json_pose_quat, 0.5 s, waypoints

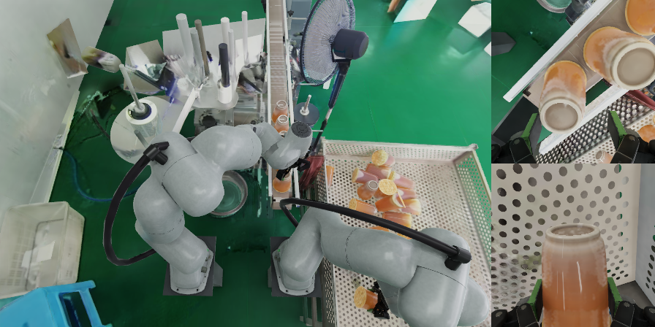R -171 -546 -99, -10 26 -96, -95 27 17, 74. L 337 -197 122, 3 0 -100, 74 -67 2, 83. Camera -162 -27 1178, 45 1 -89, 1 -100 -1
{"right": {"position": [-0.171, -0.546, -0.099], "rotation": [0.038, -0.589, 0.795, 0.138], "gripper": 0.074}, "left": {"position": [0.337, -0.197, 0.122], "rotation": [0.004, 0.914, 0.405, 0.014], "gripper": 0.083}}

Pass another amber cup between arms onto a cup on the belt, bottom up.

{"right": {"position": [-0.111, -0.528, -0.041], "rotation": [0.121, -0.741, 0.654, 0.089], "gripper": 0.039}, "left": {"position": [0.317, -0.228, 0.164], "rotation": [0.007, 0.922, 0.384, -0.057]}}
